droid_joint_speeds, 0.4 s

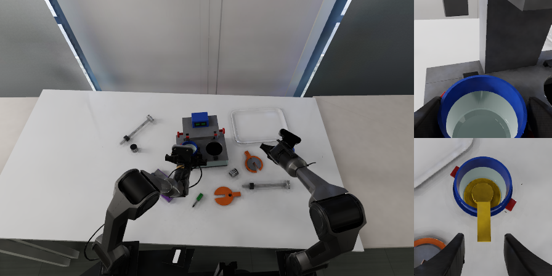R joints 20 96 -57 -33 42 72, 371 -274 107, 42 -28 -87, -55 -84 0, 36. L joints -44 116 -45 -45 -50 10, 413 93 75, 93 -9 -36, -10 -100 -1, 77. Camera -107 9 960, 55 1 -84, 4 -100 1

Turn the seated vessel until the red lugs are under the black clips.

[0.00, 0.00, 0.00, 0.00, 0.00, 0.00, 0.64, 0.01, 0.00, 0.01, 0.01, 0.00, 0.01, 0.32]
